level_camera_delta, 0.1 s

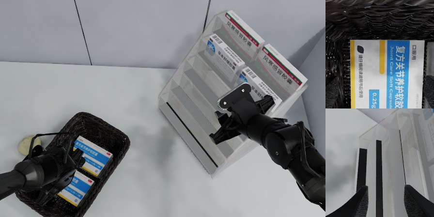R 180 622 360, -27 68 68, 82 -22 54, 40. L -248 822 240, -23 97 13, 49 0 87, 94. Camera 897, 3 86 50, 100 -4 0

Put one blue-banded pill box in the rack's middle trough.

R500500500500500500501 L497518506500502499499
